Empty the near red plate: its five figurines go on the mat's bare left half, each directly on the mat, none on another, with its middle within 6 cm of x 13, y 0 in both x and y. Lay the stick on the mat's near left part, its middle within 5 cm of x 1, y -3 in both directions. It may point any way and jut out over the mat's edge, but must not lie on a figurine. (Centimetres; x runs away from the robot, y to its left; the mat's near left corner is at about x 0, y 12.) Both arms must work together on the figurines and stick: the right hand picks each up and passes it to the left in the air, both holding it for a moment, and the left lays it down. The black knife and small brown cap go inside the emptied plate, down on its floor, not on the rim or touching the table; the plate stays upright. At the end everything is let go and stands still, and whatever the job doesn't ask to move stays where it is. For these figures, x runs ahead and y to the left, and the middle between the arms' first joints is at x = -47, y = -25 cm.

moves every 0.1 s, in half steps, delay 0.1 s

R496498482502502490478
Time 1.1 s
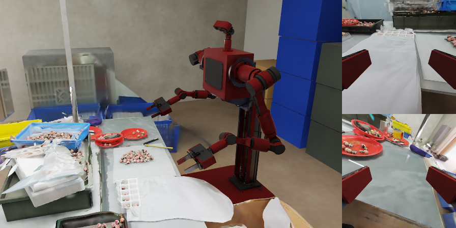C520 R455699791413537467455470584092e581681859 L511697585413537467465501594091e647691635

R497498461503504480478 L503504499
R490490430505508468493 L503504499
R485490409508512456500
R479480384507514445500
R481482373510514438500
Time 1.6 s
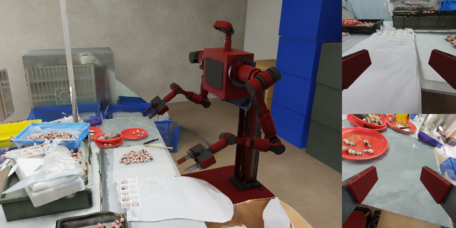C520 R452698777426563478455477586071e562690831 L511697585413537467465501594092e647691635

R478474364508514439500
R478474364509514440500
R479474366509514440500
R481476367509514440500
R485478384509510446500
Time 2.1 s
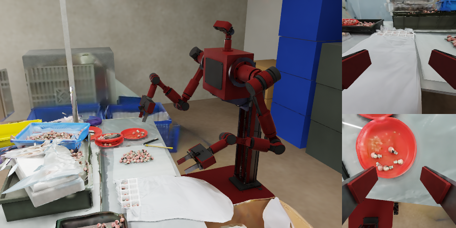C520 R445694744471596495461493592071e518678778 L511697585413537467465502594092e647691635

R488478400509508452500
R492502442503504474500
R496530477500500487500
R501536496
R504528501
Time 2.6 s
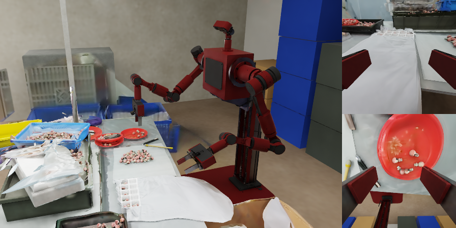C520 R442695729499600501466499594071e501658763 L511697585413537467465502594092e647691635

R504518500
R505516498
R505510498
R506504496
R506502496
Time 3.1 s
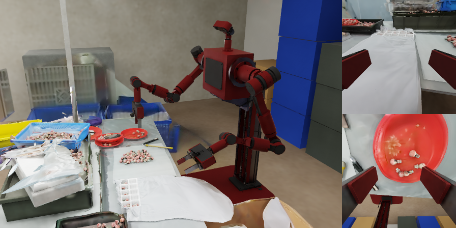C520 R441699729499600501466499594071e502660764 L511697585413537467465502594092e647691635

R506502496
R506500496
R506502496
R505502498
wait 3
R497502501500488500479
R493502506502476501479
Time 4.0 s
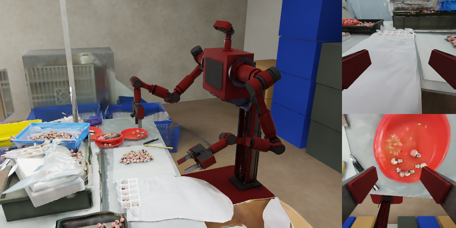C520 R442699729500600500464500593064e502660765 L511697585413537467465502594092e647691635

R489506513502460501493
R486508514502446501500
R482510519502434501500
R479510522502426501500
R478510524502426501500
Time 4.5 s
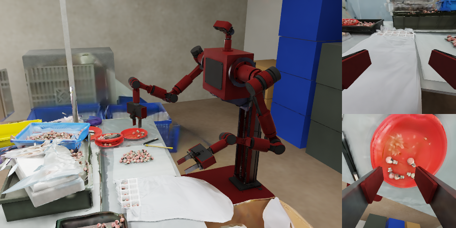C520 R438701732499600502424498565051e498661770 L511697585413537467465502594092e647691635

R481510523503428499500
R482510519503436499500
R483508517502446501500
R488518515502464501500
R491530514500478500500
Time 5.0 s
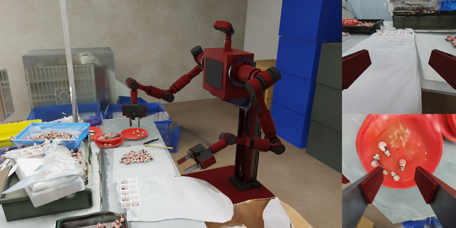C520 R434704737498600503401498511051e492662778 L511697585413537467465502594092e647691635

R494530511500488500500
R499526508
R500518504
R499512504
R499506502
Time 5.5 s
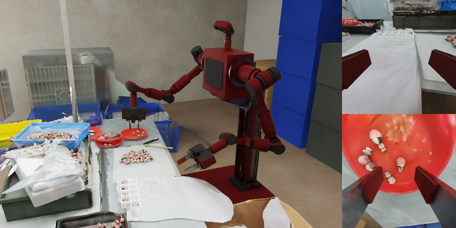C520 R433710739498600503400498503051e492665781 L511697585413537467465502594092e647691635

hold
hold
hold
R499508502496504499475
R496518505493506495475
